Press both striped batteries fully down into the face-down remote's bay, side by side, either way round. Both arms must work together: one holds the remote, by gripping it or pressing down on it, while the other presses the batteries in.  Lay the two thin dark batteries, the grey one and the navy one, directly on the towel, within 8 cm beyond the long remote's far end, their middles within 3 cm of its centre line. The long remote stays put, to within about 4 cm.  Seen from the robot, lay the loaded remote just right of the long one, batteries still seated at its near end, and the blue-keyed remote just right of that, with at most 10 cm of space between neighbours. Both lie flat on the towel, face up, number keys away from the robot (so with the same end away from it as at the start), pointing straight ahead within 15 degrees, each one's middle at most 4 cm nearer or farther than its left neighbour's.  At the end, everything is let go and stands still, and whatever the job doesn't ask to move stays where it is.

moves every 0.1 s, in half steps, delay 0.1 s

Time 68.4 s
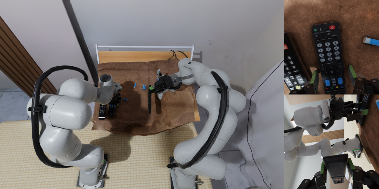C560 R521733393411500454500600500050e597656335 L452779389500600499600500491062e432632308

L500500502500500498460
L500500502502500498460
L500500500502500498460
L500494498500500500460
L500488498500500500460
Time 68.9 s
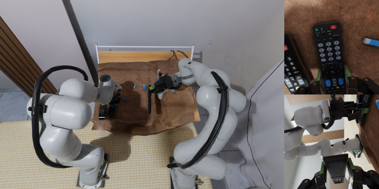C560 R521733393411500454500600500050e597656335 L452779389500600500600500491048e432632307

L500460500
L500438500
L500452498
L503484496
L502508498
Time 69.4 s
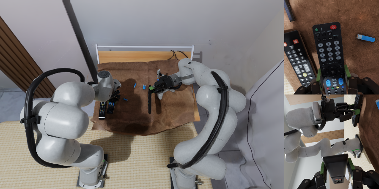C560 R521733393411500454500600500050e597656335 L451769389500600500600500491048e431630300

L502504502
L502496502
hold
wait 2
L529492496
L558488489500496500490
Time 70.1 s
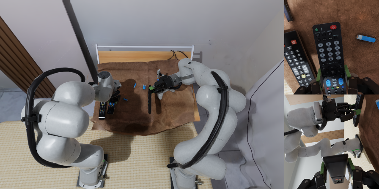C560 R521733393411500454500600500050e597656335 L452770389501600500600499491048e431630300

L550490490
L537494493
L537498495500496500490
L566500489
L572502487498496500490
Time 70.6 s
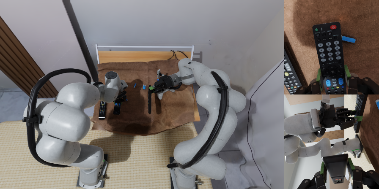C560 R521733393411500454500600500050e597656335 L465768386501600500600499493048e433630299

L564504490498494502490
L564502492
L566502491500496502490
L560504492500494500490
L547516494
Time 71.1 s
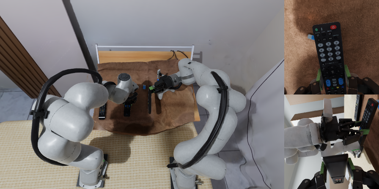C560 R521733393411500454500600500050e597656335 L483768383501600499600499497048e437631302

L539526495
L524540499
L514546502
L504536503
L501520504
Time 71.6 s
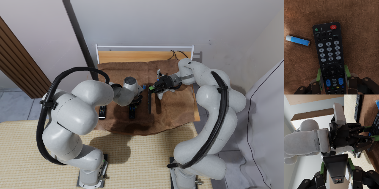C560 R521733393411500454500600500050e597656335 L490776381501600499600499498048e440633309

L499508504
L500506502
L500508502
L499506504
L500504502502498500515
